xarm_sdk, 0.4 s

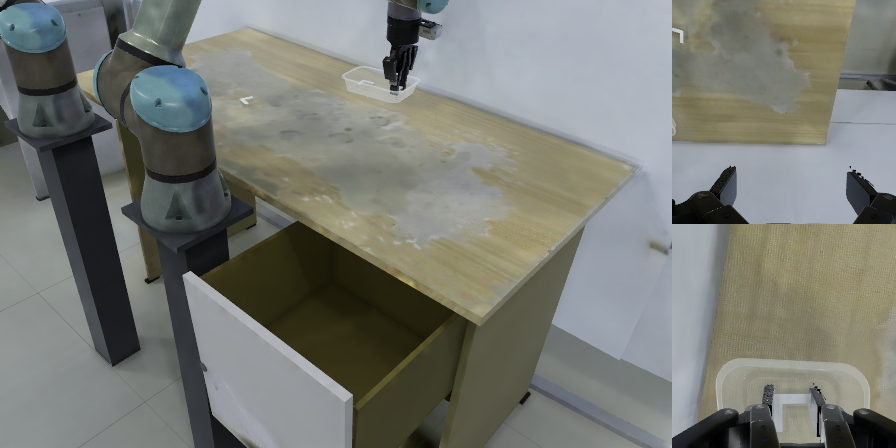R 647 -189 24, 0 0 -100, -98 -19 0, 32. L 372 297 423, 49 2 -87, -3 100 0, 88. Camera -457 -972 578, 61 53 -58, 67 -74 3
right.set_servo_cartesian([647.3, -189.3, 23.9, -179.7, 0.0, -79.3])
right.set_gripper_position(308)
left.set_servo_cartesian([372.5, 297.0, 423.2, 179.7, 29.3, -178.6])
left.set_gripper_position(850)

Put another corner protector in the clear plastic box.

right.set_servo_cartesian([647.3, -188.2, 19.6, -179.8, 0.0, -79.3])
right.set_gripper_position(453)
